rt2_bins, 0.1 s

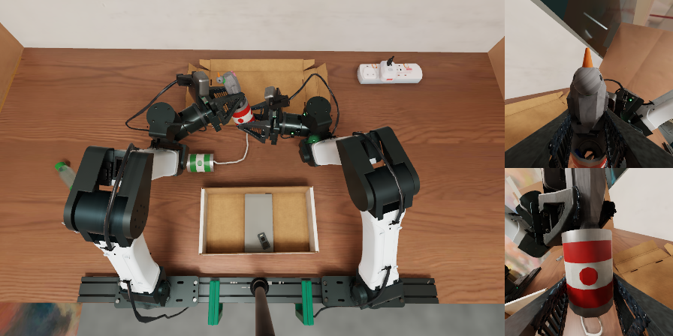R 421 43 143, 10 99 1, 95 -10 -28, 52. L 450 60 216, 52 -85 11, -80 -44 41, 37. Camera 65 30 790, 32 -1 -95, 0 -100 1

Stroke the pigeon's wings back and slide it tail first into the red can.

0 128 128 130 128 127 128 147 128 128 128 128 128 128 201
